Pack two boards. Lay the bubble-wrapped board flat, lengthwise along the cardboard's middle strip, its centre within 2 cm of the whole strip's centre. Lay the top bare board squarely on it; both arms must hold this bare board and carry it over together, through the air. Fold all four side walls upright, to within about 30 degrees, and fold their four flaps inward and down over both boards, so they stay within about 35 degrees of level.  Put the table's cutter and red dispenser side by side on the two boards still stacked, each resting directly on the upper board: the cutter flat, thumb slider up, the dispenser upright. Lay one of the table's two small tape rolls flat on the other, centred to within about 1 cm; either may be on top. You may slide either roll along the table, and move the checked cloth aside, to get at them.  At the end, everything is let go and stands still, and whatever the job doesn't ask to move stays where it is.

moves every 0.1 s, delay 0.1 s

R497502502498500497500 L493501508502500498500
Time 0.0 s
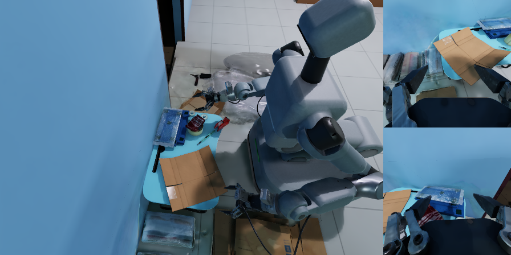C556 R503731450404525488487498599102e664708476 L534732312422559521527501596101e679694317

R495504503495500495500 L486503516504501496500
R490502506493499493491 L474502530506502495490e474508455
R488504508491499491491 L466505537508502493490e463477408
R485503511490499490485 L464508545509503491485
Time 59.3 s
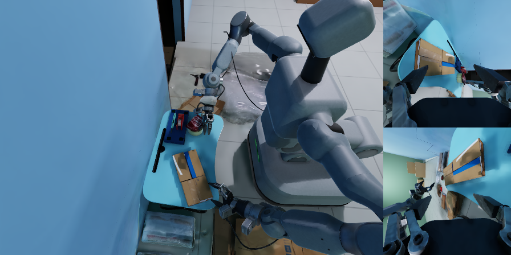C556 R523728391491550414484585551101e574651525 L521732321425543551484415550101e616621258

R499498499
R499498499
hold
hold
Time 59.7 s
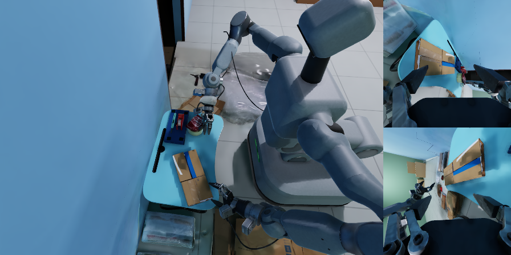C556 R522727391491550414484585551101e574651525 L521732321426544551484415550101e616620258

hold
hold
hold
hold
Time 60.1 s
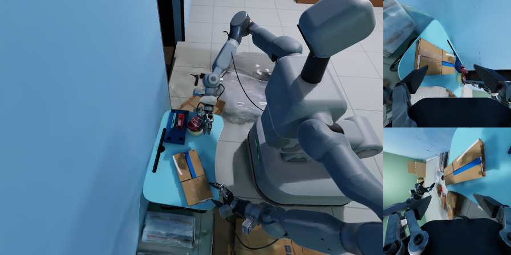C556 R522727391491550414483585551101e574651525 L521732321426544551484415550101e616620258

hold
hold
hold
hold
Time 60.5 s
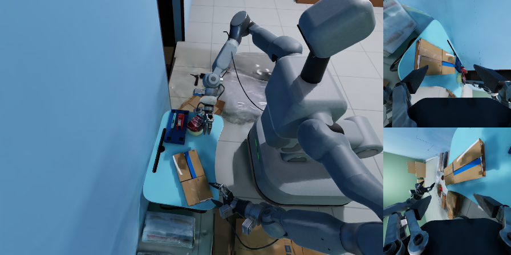C556 R522727391491550414483585551101e574651525 L521732321426544551484415550101e616620258

done
